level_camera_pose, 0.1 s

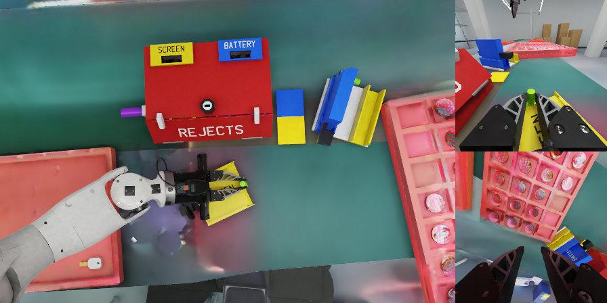R 470 620 141, -9 98 15, -87 0 -49, 32. L -14 828 1, 94 33 4, 4 0 -100, 13. Camera 868, -5 99 9, 100 5 0
R618655285491598515413500451032 L496707250594533504504500400013

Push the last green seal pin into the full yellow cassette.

L496707250594534504504500400000
